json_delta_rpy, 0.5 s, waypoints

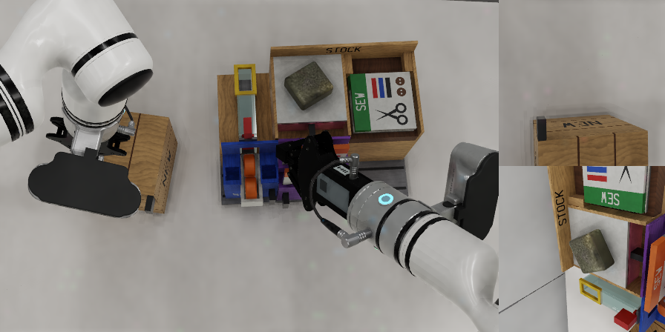R 389 -21 201, 57 56 -60, -71 -4 -71, 0. L 399 218 148, 5 27 -96, 11 95 28, 0. Camera 165 10 905, 28 1 -96, 5 -100 0

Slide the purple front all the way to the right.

{"right": {"position": {"x": -2.0, "y": 33.4, "z": -20.8}, "rotation": {"roll": -16.0, "pitch": 9.7, "yaw": -6.0}}, "left": {"position": {"x": 0.0, "y": 0.1, "z": 0.0}}}
